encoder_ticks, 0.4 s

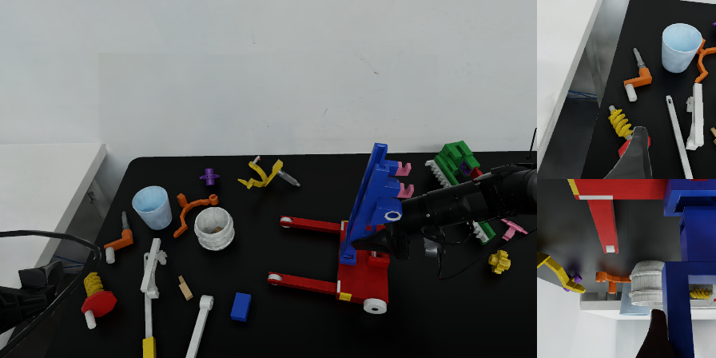R joints 1 113 -57 74 55 46, 359 -121 126, 16 79 -59, -98 20 0, 56. L joints 10 32 -32 -1 42 -1, 200 324 290, 78 11 -61, 14 -99 0, 69. Camera 20 25 635, 68 3 -73, -1 -100 -4
2058,3339,1395,2885,2668,2574,56,2159,2407,1688,2038,2525,2040,69

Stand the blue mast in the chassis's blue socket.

2078,3317,1388,2846,2626,2638,15,2159,2407,1688,2038,2525,2040,70
